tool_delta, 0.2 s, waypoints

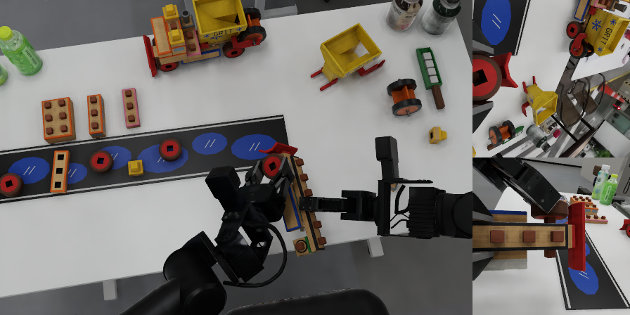R 143 974 220, -84 52 16, 54 83 14, 31. L 73 955 290, 32 42 85, 84 -55 -4, 51. Camera 1113, 0 95 31, 100 0 0

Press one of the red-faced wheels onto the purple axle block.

R500500500500500500469 L499501500500500500459
